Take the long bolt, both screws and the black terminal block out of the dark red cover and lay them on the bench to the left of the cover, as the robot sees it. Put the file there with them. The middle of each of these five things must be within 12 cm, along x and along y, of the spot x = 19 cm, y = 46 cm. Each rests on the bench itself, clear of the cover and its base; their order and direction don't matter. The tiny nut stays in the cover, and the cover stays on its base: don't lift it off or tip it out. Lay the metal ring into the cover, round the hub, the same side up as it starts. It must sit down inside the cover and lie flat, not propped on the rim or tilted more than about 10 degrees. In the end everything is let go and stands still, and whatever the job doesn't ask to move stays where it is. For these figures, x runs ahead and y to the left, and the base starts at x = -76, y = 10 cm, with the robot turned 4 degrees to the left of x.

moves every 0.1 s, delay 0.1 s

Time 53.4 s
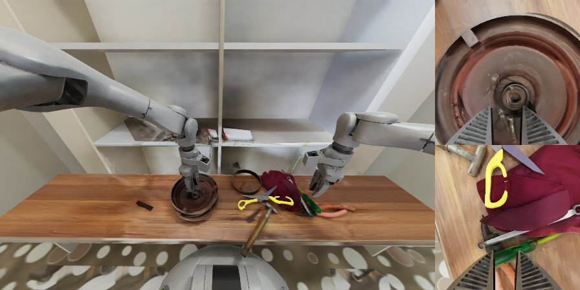C533 R605627351499600502526499597029e628539272 L472642362502600500458500409037e426496315 E500533

L506508495500503500500
hold
L500501502
L500501502
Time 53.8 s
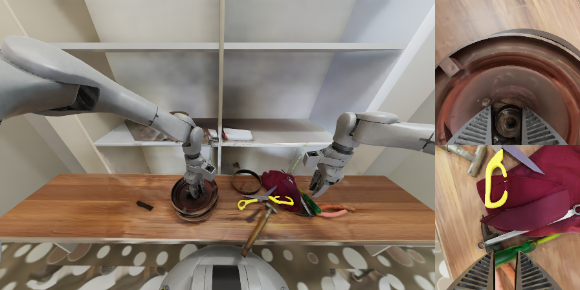C533 R605627351499600502526499597029e628539272 L474644360502600499456500410037e428498317 E500533

L500501502
L500501502
L500501502
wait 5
L499500501500500501495
L498501501500500501495
L498501501500500500492
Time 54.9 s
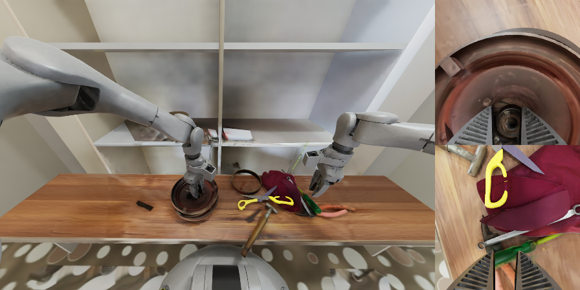C533 R605627351499600502526499597029e628539272 L474644360501600500456500410032e428499317 E500533

L498501501499500500492
L498502500499500500492
L499503499
L500503498
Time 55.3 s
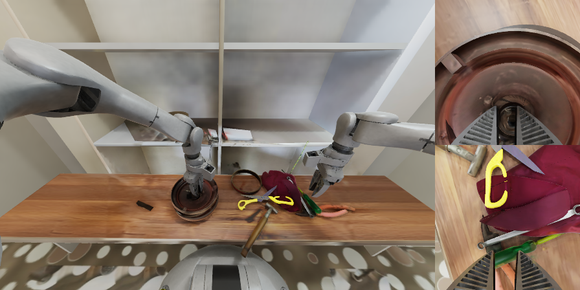C533 R605627351499600502526499597029e628539272 L473645361501600499456500410022e428499317 E500533

L500502499500501500495
L500502500500501500495
L501501499500501500492
L501501499500500500493
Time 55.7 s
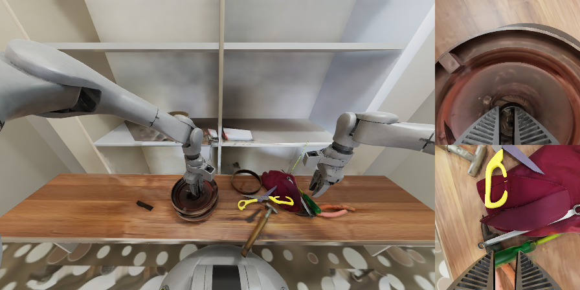C533 R605627351499600502526499597029e628539272 L473645361501600500456500410015e428499317 E500533

L500501499499500500494
L500500499499500500495
L500500498499500500495
L501500497499501500495
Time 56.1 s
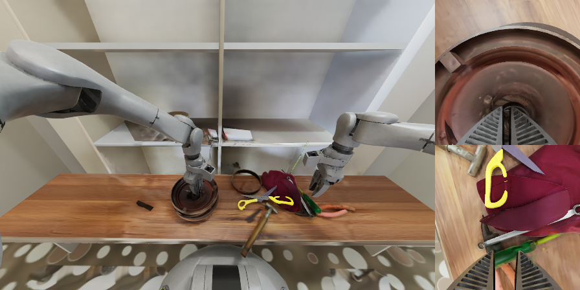C533 R605627351499600502526499597029e628539272 L473645361501600500456500410007e429499317 E500533

L501500497500501500495
L501500498500501500506
hold
hold
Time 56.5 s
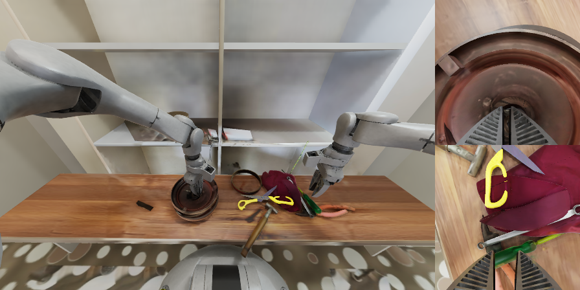C533 R605627351499600502526498597029e628539272 L473645361502600500455500411007e429499317 E500533

hold
L494490503e498493497
L481465509499498501500e492476488
L470435515e485459476
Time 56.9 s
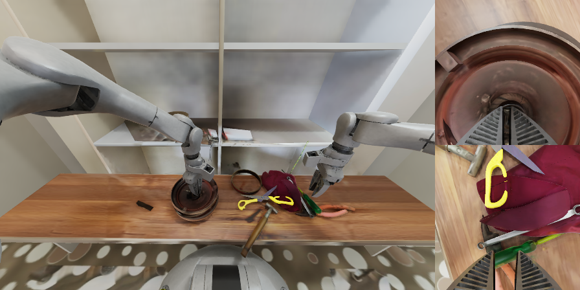C533 R605627351499600502526499597029e628539272 L470641361500600498455498411007e427494314 E500533

L466417516501497499500e480450466
L472419512502497498500e481454464
L484442507502498498500e487469473
L496472503e494486487
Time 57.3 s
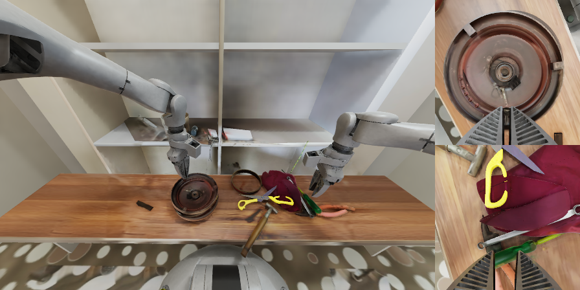C533 R605627351499600502526499597029e628539272 L458616365500600499458499409007e422482305 E500533

L501492499
L502499497
L502499497
L502499497
L501499498
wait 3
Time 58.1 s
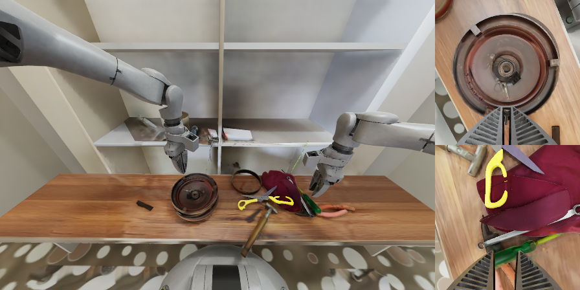C533 R605627351499600502526499597029e628539272 L457611366501600500459500409007e420479303 E500533

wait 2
L496508507e498508505
L481530524501498497500e492526515
L457560538501496496500e485548523
L430584534501494498500e480565525
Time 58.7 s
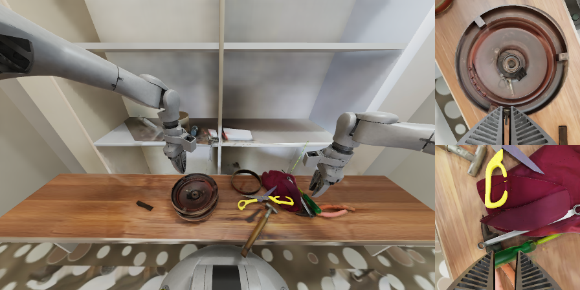C533 R605627351499600502526499597029e628539272 L453618372504600501460502408007e418485305 E500533

L412596515499494501500e479571520
L412588495497495503500e482564512
L436561487497496503500e488544506
L471529491498498502500e495520502
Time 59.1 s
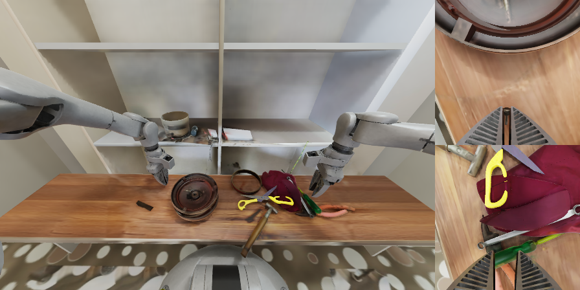C533 R605627351499600502526498597029e628539272 L422650378503600500466501406007e411508312 E500533

L492509498
L498502501
L498501501
L498501501
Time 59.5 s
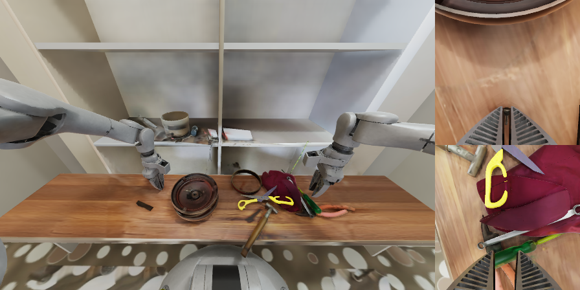C533 R605627351499600502526498597029e628539272 L417654377502600499468500405007e410512313 E500533

L498501500
hold
hold
hold
L500501500500500500519
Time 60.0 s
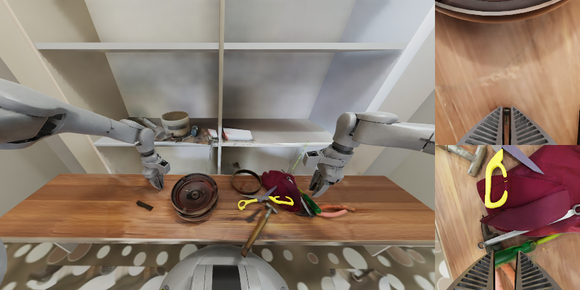C533 R605627351499600502526498597029e628539272 L417654377502600499467500405007e410512313 E500533

L500501500500500500519
L500500500500500500512
hold
hold
